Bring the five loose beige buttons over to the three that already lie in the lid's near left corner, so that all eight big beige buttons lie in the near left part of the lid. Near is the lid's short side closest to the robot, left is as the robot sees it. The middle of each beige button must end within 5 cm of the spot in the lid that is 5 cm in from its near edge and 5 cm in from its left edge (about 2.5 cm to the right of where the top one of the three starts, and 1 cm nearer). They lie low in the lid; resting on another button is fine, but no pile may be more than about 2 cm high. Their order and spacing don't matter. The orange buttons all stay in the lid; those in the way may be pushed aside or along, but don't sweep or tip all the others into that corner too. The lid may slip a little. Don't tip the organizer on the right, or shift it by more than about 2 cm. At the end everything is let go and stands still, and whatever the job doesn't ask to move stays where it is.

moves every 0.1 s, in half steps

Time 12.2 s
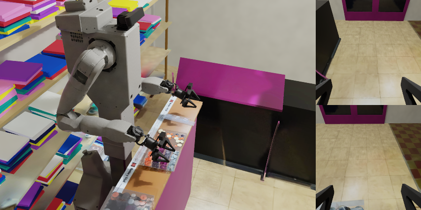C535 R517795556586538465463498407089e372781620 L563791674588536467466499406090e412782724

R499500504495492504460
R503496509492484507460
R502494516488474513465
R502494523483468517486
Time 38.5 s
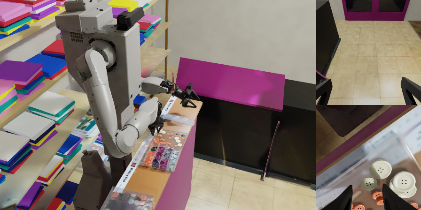C535 R496823638499600500582501558039e450760539 L563791674588536467466499406090e412782724

R520470491499508498500
R537468485501516497500
R560480472499518498500
R567492467499518498500
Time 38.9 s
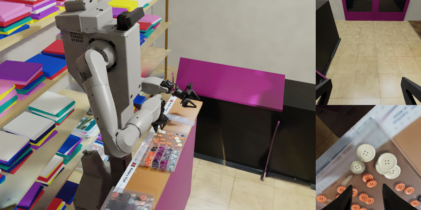C535 R503817636499600501587500550039e452759539 L563791674588536467466499406090e412782724

R555502470497514499500
R553500470498514501500e523480492
R561500469500516500500e527478492
R563496469499514496500
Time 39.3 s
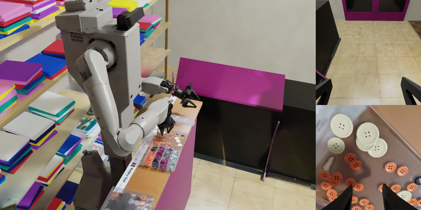C535 R513818630498600501591501541039e455756538 L563791674588536467466499406090e412782724

R567496467499514496500
R559500470498514501500
R553500475500512500500
R546500479499514498500
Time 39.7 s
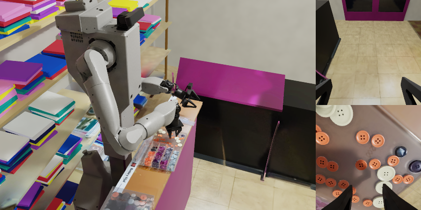C535 R524818624499600500595501532039e458755538 L563791674588536467466499406090e412782724

R539500484499514498500
R532502488500512500500e515492501
R523502492500508500500e515490499
R518504491499510498500
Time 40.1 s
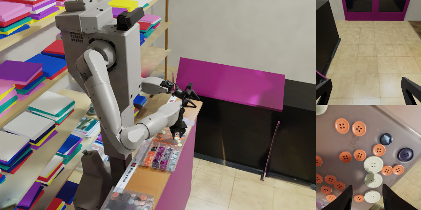C535 R529819622499600500597501525039e460755539 L563791674588536467466499406090e412782724

R513508495499514498500
R508510497500512500500
R504512501500506500500
R498516501
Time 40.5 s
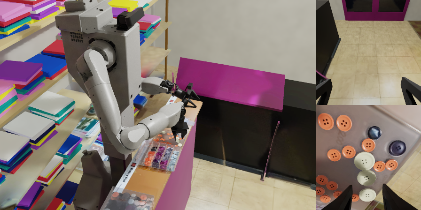C535 R532820621500600500598500519039e460755540 L563791674588536467466499406090e412782724

R498516501
R500512500
R500506500
hold
